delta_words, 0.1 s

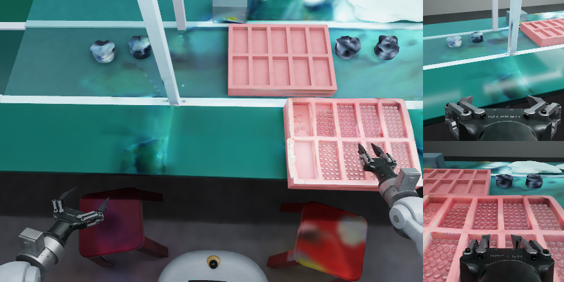R 491 925 346, 1 53 85, 100 0 -2, 40. L -361 843 177, 22 56 80, 96 2 -27, 102. Camera 1024, -2 93 37, 100 2 0

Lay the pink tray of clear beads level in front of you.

R right 3 down 18 tipaway 0 open 1
